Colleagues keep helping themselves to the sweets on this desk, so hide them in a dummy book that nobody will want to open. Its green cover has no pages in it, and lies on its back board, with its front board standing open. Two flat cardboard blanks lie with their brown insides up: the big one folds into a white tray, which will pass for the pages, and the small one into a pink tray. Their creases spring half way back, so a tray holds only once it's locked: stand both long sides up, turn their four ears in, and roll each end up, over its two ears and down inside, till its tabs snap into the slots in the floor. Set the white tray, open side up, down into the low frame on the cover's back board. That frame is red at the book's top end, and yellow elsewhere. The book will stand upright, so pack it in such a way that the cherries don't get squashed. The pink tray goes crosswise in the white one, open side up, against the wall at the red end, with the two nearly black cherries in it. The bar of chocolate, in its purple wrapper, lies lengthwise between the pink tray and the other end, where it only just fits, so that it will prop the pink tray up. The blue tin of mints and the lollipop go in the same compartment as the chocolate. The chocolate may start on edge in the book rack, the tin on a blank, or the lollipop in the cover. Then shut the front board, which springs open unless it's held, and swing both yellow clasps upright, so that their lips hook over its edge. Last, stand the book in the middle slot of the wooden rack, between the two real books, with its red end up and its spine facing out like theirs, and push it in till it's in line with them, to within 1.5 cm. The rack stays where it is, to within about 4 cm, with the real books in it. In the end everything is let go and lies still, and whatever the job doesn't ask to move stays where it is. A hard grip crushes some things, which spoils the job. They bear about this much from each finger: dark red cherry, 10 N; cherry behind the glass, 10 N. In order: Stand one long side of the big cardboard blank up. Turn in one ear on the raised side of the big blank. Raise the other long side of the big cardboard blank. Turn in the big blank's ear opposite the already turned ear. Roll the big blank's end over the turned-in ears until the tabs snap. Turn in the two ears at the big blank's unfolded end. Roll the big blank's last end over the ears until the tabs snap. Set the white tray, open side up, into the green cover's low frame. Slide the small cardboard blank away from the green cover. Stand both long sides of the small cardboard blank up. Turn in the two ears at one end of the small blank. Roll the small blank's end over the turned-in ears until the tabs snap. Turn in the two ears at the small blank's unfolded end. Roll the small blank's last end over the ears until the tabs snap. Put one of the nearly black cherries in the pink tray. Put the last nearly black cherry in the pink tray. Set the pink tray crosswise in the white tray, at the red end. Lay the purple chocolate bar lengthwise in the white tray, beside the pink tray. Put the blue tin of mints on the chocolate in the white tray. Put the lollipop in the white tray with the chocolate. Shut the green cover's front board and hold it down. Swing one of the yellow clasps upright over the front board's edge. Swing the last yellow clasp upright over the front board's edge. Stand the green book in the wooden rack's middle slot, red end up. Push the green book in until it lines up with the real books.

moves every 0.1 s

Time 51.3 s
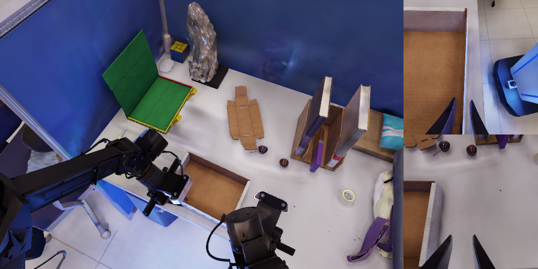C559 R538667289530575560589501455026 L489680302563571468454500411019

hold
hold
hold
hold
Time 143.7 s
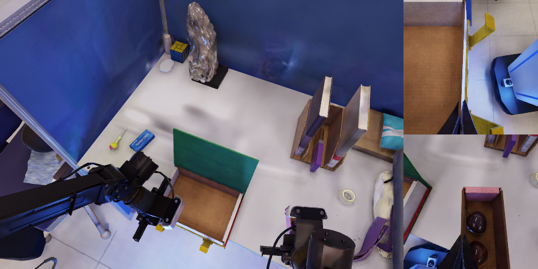C559 R554659279505579562600500492002 L484681289561574474459501409002

L500498494497502499498
L500499496
L501499497
L501499498
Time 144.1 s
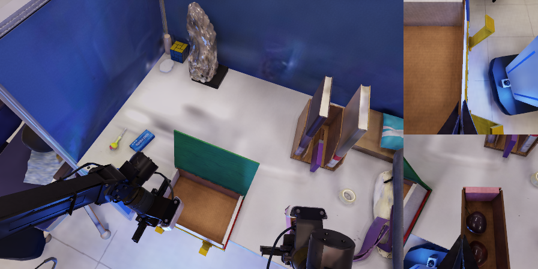C559 R554659279505579562600500492002 L484680288562574472458500409002

hold
hold
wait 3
L499500497
L497501495
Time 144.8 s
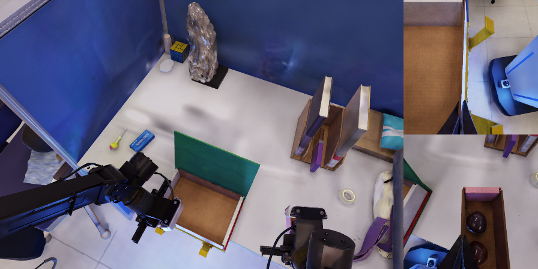C559 R554659279505579562600500492002 L484680287562573471458500409002

L497501496
L498501499
hold
hold
L498501501
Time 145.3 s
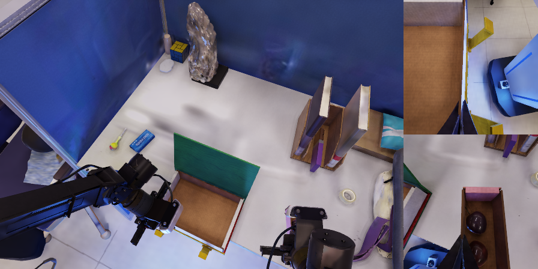C559 R554659279505579562600500492002 L484680286562572470457500410002

L499501501
L499501502
L499502502
L499501502
L499501502
L499501501
hold
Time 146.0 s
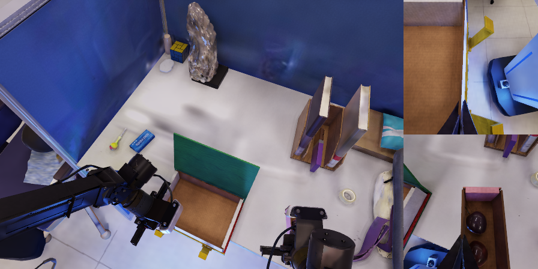C559 R554659279505579562600500492002 L483680286562573471457500410002

hold
hold
hold
L500500501500499500514
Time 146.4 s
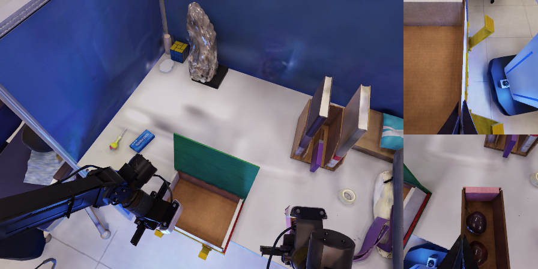C559 R554659279505579562600500492002 L483680286562573471458500409003

L500500501500499500512
L500500501500500500508
hold
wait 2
L495489503
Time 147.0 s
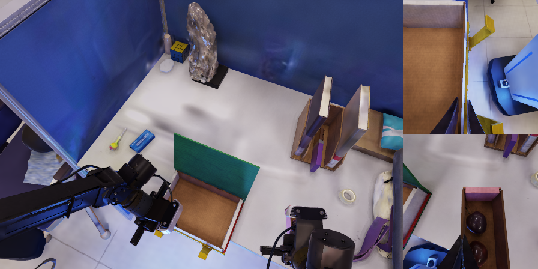C559 R554659279505579562600500492002 L483680286562573471458499409013

L490478505
L486470506
L484469506500500499500
L474472511499496499500
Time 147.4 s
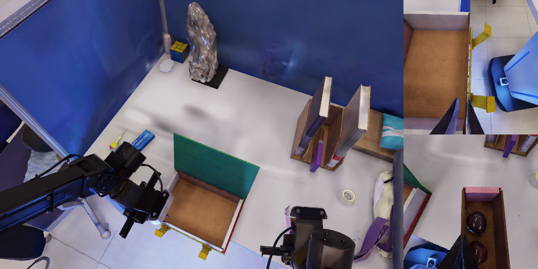C559 R554659279505579562600500492002 L478671289562574473459500409013

L466474516498492499500
R478500505500504500499 L459476521498489498500
R457500511499508501499 L457478522499488498500
R447500514498511502499 L462481519499490498500
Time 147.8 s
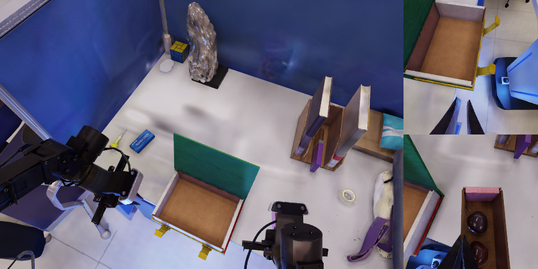C559 R542659282507579561599500489002 L461661299566573483476500403013

R451501512498514502499 L467483516499491498500
R452502511497515501499 L478487510499494497500
R452501511497515501499 L486490506499496498500
R452501510497515500499 L495494502
